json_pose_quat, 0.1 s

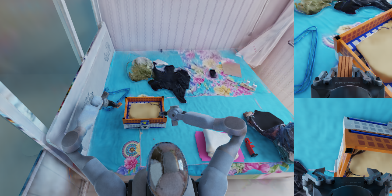R 643 -113 200, 63 11 -77, -17 98 0, 103. L 734 323 210, 52 -38 -77, -58 -81 1, 36. Camera -120 66 1236, 67 -1 -74, -2 -100 0
{"right": {"position": [0.643, -0.113, 0.200], "rotation": [0.339, -0.082, 0.937, 0.031], "gripper": 0.103}, "left": {"position": [0.734, 0.323, 0.210], "rotation": [0.107, 0.896, -0.287, 0.323], "gripper": 0.036}}

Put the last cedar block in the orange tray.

{"right": {"position": [0.609, -0.172, 0.197], "rotation": [0.340, -0.016, 0.940, 0.008]}, "left": {"position": [0.731, 0.285, 0.232], "rotation": [0.130, 0.870, -0.353, 0.319], "gripper": 0.000}}
